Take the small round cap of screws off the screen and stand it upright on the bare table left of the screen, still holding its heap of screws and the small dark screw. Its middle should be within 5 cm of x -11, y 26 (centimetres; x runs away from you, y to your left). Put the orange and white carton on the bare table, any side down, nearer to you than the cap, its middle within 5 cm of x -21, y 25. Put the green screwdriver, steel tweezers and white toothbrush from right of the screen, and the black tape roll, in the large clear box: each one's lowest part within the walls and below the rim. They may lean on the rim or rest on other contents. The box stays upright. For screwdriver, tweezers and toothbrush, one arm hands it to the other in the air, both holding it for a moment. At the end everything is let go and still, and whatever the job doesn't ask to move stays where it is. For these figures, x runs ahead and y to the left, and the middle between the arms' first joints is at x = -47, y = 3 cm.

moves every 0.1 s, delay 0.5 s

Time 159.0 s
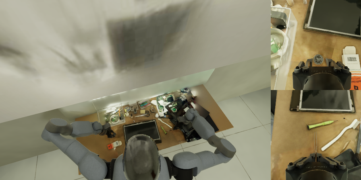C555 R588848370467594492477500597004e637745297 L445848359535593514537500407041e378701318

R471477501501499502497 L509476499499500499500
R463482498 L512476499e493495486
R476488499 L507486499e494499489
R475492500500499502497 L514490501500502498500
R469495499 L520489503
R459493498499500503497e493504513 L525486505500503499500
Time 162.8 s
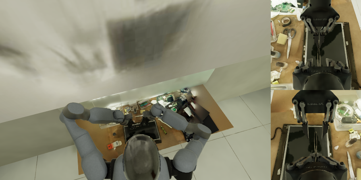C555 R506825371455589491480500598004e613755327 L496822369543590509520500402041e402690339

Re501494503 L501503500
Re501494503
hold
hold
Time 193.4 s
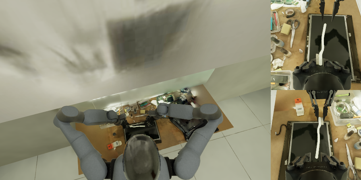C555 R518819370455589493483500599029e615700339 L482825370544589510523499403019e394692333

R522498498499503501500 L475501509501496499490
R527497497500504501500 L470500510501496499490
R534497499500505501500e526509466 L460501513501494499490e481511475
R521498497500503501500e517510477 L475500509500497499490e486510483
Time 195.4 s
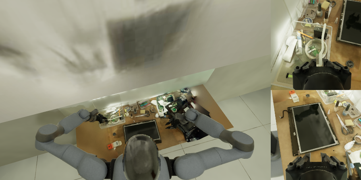C555 R563815365448585503506501600029e643708297 L429828388548584525546500411019e371703306

L497510502501499500490
L498509502
L499507502
L499505503
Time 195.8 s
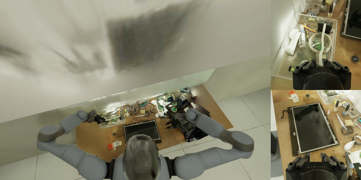C555 R563815366448585503506500600029e643708297 L424834389548584525547499412019e371707307

L498505503
L498506502
L498506502
L499503502
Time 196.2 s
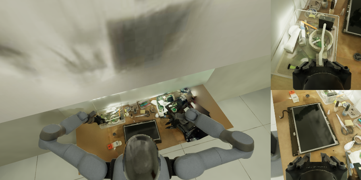C555 R563815366448585503506500600029e644708297 L423838389548584526548499412019e372708309

L499500502
L500499502
L500499502
L500499502
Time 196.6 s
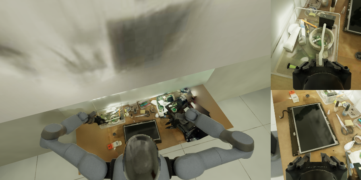C555 R563815366448585503506500600029e644708297 L423841389548584526548499412019e373709310

L500499502
hold
hold
hold
L499500501500499500514
L500500500500499500514
L500500500500500500512
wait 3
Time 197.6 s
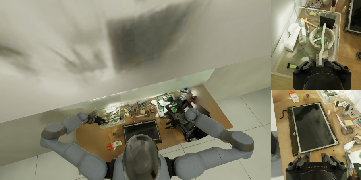C555 R563815366448585503506500600029e644708297 L423841390548584526548500412019e373710311

hold
L500486499
L500472499
L515462505
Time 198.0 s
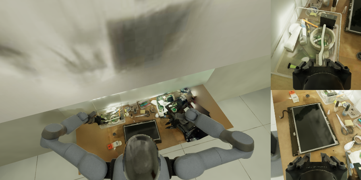C555 R563815366448585503506500600029e644708297 L423841390548584526548500413031e373709310

L530462508
L539476509500500499500e500500500
L539491511501499499500e503506508
L539500508
L525501504
L525499506500500499500
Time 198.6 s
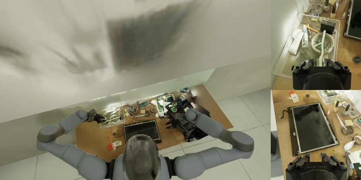C555 R563815366448585503506500600029e644708297 L425831391547584526549500413031e371706307

L528501508
L538500510500499499500
L525500506e504509509
L524501504e504511508
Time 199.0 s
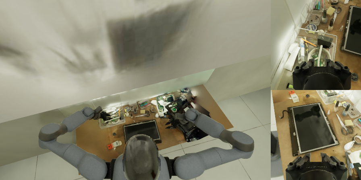C555 R563815366448585503506500600029e644708297 L439826395548584528550500413031e373706310

L529501508500499500500
L538499512
L525500506500500499500
L523501505
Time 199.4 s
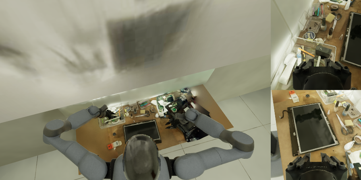C555 R563815366448585503506500600029e644708297 L452826399548583529551500414031e377707317

L528501509500498500500
L537499511
L523500506e508508510
L522502506500499500500e509509510
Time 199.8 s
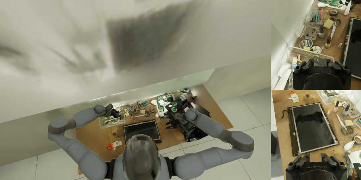C555 R563815366448585503506500600029e644708297 L463826402548583529552500415031e381710322

L527502510
L537499511500499499500
L522499508
L520501507
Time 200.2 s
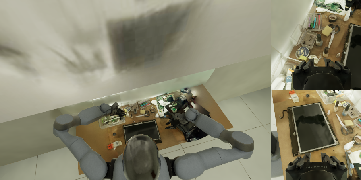C555 R563815366448585503506500600029e644708297 L474826405548582530553500415031e386712328

L527502510501498500500
L538500512
L522501506
L520500508
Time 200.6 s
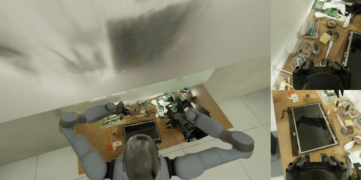C555 R563815366448585503506500600029e644708297 L485825408548582531555499416031e391715334

L526501511500498500500
L538500512
L522500508e519497513
L520501509500498500500e520497512
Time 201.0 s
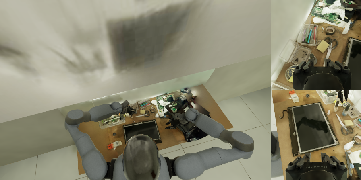C555 R563815366448585503506500600029e644708297 L497826411548582532555500417031e398717340

L525501512
L536500511
L521501507
L519503509501498500500
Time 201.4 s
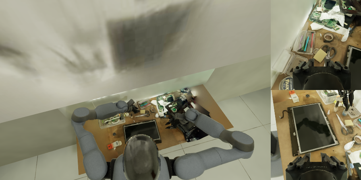C555 R563815366448585503506500600029e644708297 L507826414548581532557499418031e405719344

L526506511
L534506509500499499500e532504512
L520503508e523499508
L505511508
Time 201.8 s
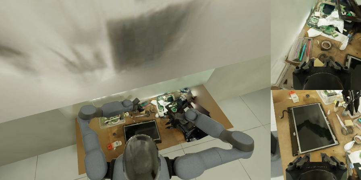C555 R563815366448585503506500600029e644708297 L519825417548581533558500418031e416720349

L502516505
L503519501
L502516500
L501512501
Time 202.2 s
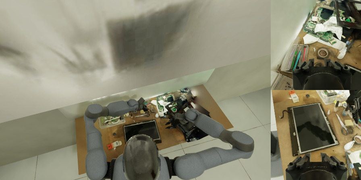C555 R563815366448585503506500600029e644708297 L529827419548581534559499419031e424722352

L501510501
L501509500
L501507500
L501507500
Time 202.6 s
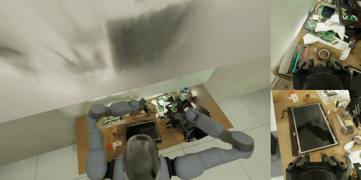C555 R563815366448585503506500600029e644708297 L530832421547581535560500420031e428724353

L502507500
L501508500
L500506499
L500503499
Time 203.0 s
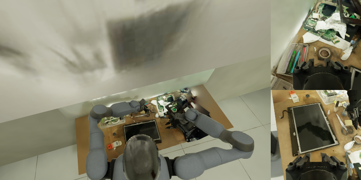C555 R563815366448585503506500600029e644708297 L531836422547581535560500420031e430726353

hold
hold
L507507505500500500495
L513512510500500500495
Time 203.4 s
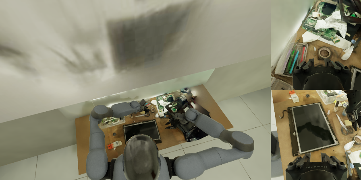C555 R563815366448585503506500600029e644708297 L531838422547581535560500420031e431727353

L510510508
L505509508
L504510508
L507512505
L504510505
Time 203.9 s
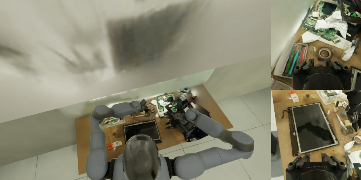C555 R563815366448585503506500600029e644708297 L535840423548581535559499420028e434729353

L503507505
L502506504e504510498
L502506503e503511498
L503505502
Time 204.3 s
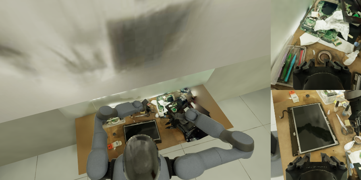C555 R563815366448585503506500600029e644708297 L537844425548581535560499420027e439732354

L503504503
L504504503
L502503502
hold
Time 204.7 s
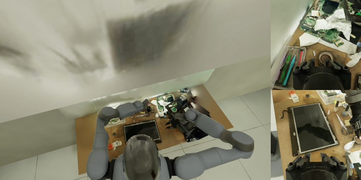C555 R563815366448585503506500600029e644708297 L538846427547581535560500420027e442735353

hold
hold
hold
L500500500500500500472
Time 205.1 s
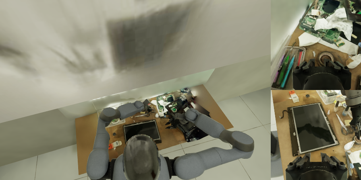C555 R563815366448585503506500600029e644708297 L540848428547581535560500420027e444737353

L500500500500500500472
L500500500500500500483
L500500500500500500492
L500500500500500500492
L500500500500500500492
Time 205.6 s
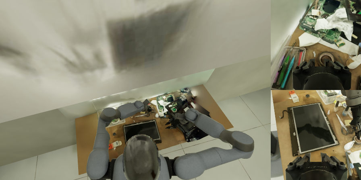C555 R563815366448585503506500600029e644708297 L540848428547581535560500420022e444737353

L500486500
L500473500
L500453501
L498444500
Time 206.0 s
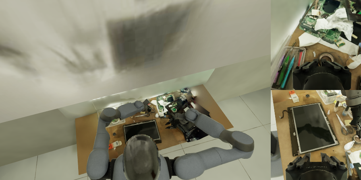C555 R563815366448585503506500600029e644708297 L540848428547581535560500420008e443736353

L485448496
L471457493e459474494
L462478491e460483491
L466492490
L468499489
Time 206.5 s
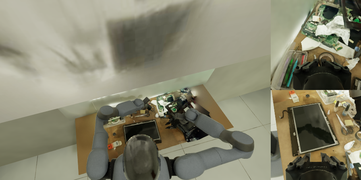C555 R563815366448585503506500600029e644708297 L538833428547581535560500420008e437729354

L478501493
L478500495500501500492
L473500492e481487492
L460502493e476486489
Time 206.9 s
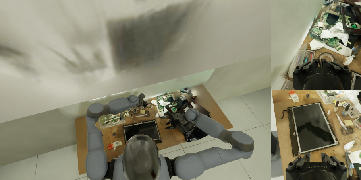C555 R563815366448585503506500600029e644708297 L527822427547581536560500420008e425721352

L476501495
L479501494
L473501493
L460503494
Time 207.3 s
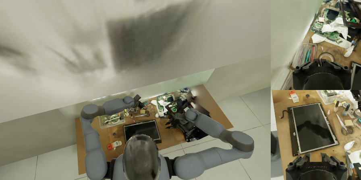C555 R563815366448585503506500600029e644708297 L515823424548581535559500419008e416719349

L476502495
L478501494
L473500493
L460502494
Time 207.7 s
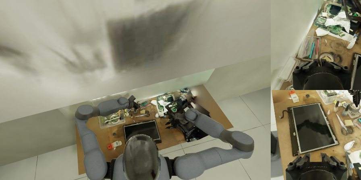C555 R563815366448585503506500600029e644708297 L503823422548581535559500419008e408715346

L476501496
L478501495500501500492
L473501493
L460503494
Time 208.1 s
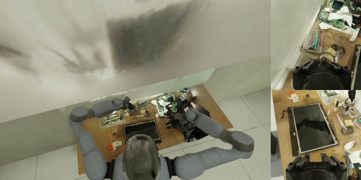C555 R563815366448585503506500600029e644708297 L494824420548581534559500419008e402714342

L476502496
L478500496
L472500494
L460503494
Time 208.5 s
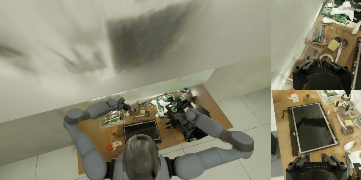C555 R563815366448585503506500600029e644708297 L483825419548581534558500419008e396713338

L475502496e487505486
L476500497e487507485
L472500495
L462503494
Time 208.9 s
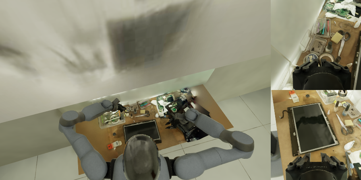C555 R563815366448585503506500600029e644708297 L472826417548581534558500419008e390712333

L475502497
L475502497
L471500495500501500492
L459502495e487506480
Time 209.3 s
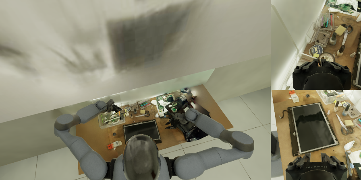C555 R563815366448585503506500600029e644708297 L460827415548581534558500418008e384713327

L473501498e491507486
L475501498
L471501495
L459503495
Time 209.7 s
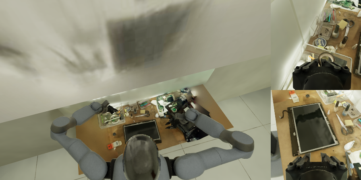C555 R563815366448585503506500600029e644708297 L448828413548581533557499418008e380713321

L473503496
L476507497
L473512495
L465516494e496512492
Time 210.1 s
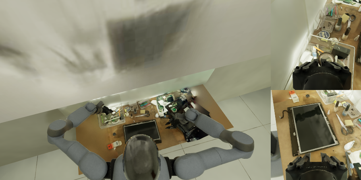C555 R563815366448585503506500600029e644708297 L438829412548581533557499418008e377715317

L475511496e497510493
L489512500
L497514502
L497517500
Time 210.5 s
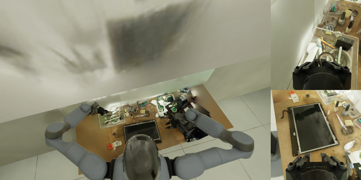C555 R563815366448585503506500600029e644708297 L426831410549581533557500418008e375716314

L496513501
L497511501
L498509500
L498507500
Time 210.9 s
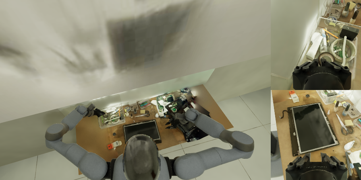C555 R563815366448585503506500600029e644708297 L419838409548581533557500418008e374719313

L498506501
L498506501
L499506500
L498505500
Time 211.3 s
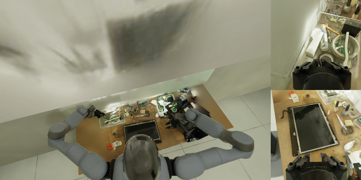C555 R563815366448585503506500600029e644708297 L419842409548581533558500418008e376721315

L499503500
hold
hold
hold
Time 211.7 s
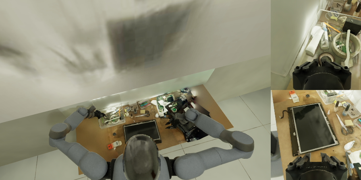C555 R563815366448585503506500600029e644708297 L418844409548581533558500418008e376722316

hold
L500500500500501500515
L500500500500501500515
L500500500500500500512
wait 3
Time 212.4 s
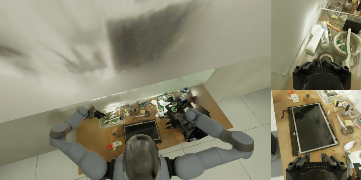C555 R563815366448585503506500600029e644708297 L418845409548581534558500418009e377723316

hold
L500489500
L500478499
L500463499
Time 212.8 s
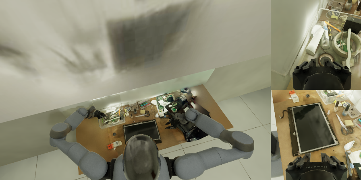C555 R563815366448585503506500600029e644708297 L418845409548581534557500418021e377723316

L502456497
L504453495
L505453492e486490470
L505453489e487494467
L505452488
L506471493
